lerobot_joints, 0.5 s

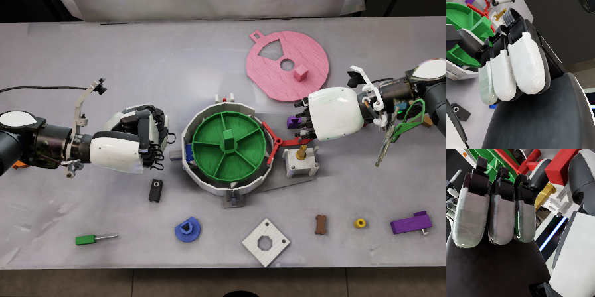R joints -32 -82 124 -90 91 -25, 470 -176 61, -18 11 -98, 7 -99 -13, 17, tips 33 90 71, 37 50 76, 25 72 2, 41 69 -11, 56 66 -23. L joints 45 -58 85 71 -84 91, 454 145 172, 57 -40 -72, -53 -85 5, 14, tips 29 -93 71, 31 -57 77, 11 -76 7, 25 -76 -5, 41 -76 -18. Camera 149 -4 856, 33 4 -94, 1 -100 -3
{"right_j1.pos": -31.6, "right_j2.pos": -81.8, "right_j3.pos": 124.3, "right_j4.pos": -89.6, "right_j5.pos": 90.8, "right_j6.pos": -25.3, "right_grip.pos": 18, "right_thumb_x.pos": 32.8, "right_thumb_y.pos": 89.6, "right_thumb_z.pos": 71.2, "right_index_x.pos": 36.9, "right_index_y.pos": 49.8, "right_index_z.pos": 76.1, "right_middle_x.pos": 25.0, "right_middle_y.pos": 71.8, "right_middle_z.pos": 1.7, "right_ring_x.pos": 40.6, "right_ring_y.pos": 68.6, "right_ring_z.pos": -10.6, "right_little_x.pos": 56.1, "right_little_y.pos": 65.7, "right_little_z.pos": -22.8, "left_j1.pos": 45.3, "left_j2.pos": -58.4, "left_j3.pos": 84.9, "left_j4.pos": 71.2, "left_j5.pos": -83.7, "left_j6.pos": 90.8, "left_grip.pos": 15, "left_thumb_x.pos": 29.4, "left_thumb_y.pos": -93.2, "left_thumb_z.pos": 71.4, "left_index_x.pos": 31.3, "left_index_y.pos": -56.8, "left_index_z.pos": 77.2, "left_middle_x.pos": 10.8, "left_middle_y.pos": -76.4, "left_middle_z.pos": 7.1, "left_ring_x.pos": 25.3, "left_ring_y.pos": -76.4, "left_ring_z.pos": -5.0, "left_little_x.pos": 40.6, "left_little_y.pos": -76.1, "left_little_z.pos": -17.7}

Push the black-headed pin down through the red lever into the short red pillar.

{"right_j1.pos": -31.4, "right_j2.pos": -81.9, "right_j3.pos": 124.3, "right_j4.pos": -89.8, "right_j5.pos": 91.1, "right_j6.pos": -25.5, "right_grip.pos": 0, "right_thumb_x.pos": 32.9, "right_thumb_y.pos": 89.6, "right_thumb_z.pos": 71.0, "right_index_x.pos": 36.9, "right_index_y.pos": 49.8, "right_index_z.pos": 76.1, "right_middle_x.pos": 25.0, "right_middle_y.pos": 71.8, "right_middle_z.pos": 1.7, "right_ring_x.pos": 40.6, "right_ring_y.pos": 68.6, "right_ring_z.pos": -10.6, "right_little_x.pos": 56.1, "right_little_y.pos": 65.7, "right_little_z.pos": -22.8, "left_j1.pos": 37.7, "left_j2.pos": -66.2, "left_j3.pos": 82.4, "left_j4.pos": 73.4, "left_j5.pos": -73.1, "left_j6.pos": 88.0, "left_grip.pos": 0, "left_thumb_x.pos": 29.4, "left_thumb_y.pos": -93.3, "left_thumb_z.pos": 71.5, "left_index_x.pos": 31.3, "left_index_y.pos": -56.7, "left_index_z.pos": 77.2, "left_middle_x.pos": 10.8, "left_middle_y.pos": -76.4, "left_middle_z.pos": 7.1, "left_ring_x.pos": 25.3, "left_ring_y.pos": -76.4, "left_ring_z.pos": -5.0, "left_little_x.pos": 40.6, "left_little_y.pos": -76.1, "left_little_z.pos": -17.7}
